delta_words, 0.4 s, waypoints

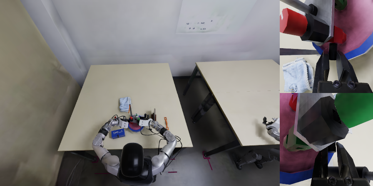R -5 971 460, -70 43 57, 20 -65 73, 13. L -120 968 428, 69 63 36, -17 62 -76, 13. Camera 1072, -1 79 62, 100 2 0

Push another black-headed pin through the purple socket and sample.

R left 11 up 1 away 1 tipaway 0 close 13 L right 4 near 3 cw 1 close 13
